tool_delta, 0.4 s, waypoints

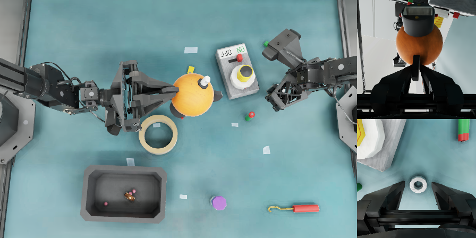R 276 767 239, -16 98 15, 78 3 63, 48. L -12 636 191, 100 1 8, -9 22 97, 10. Camera 781, 2 98 20, 100 -2 0

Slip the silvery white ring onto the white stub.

R489508509497496500452 L499500500500500500490
